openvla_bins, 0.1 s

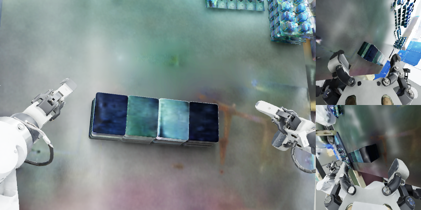R 235 31 796, -62 -31 72, 51 54 67, 119. L -206 -2 708, 16 -36 92, 69 -62 -37, 119. Camera 860, 21 -29 -93

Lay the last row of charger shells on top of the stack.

done
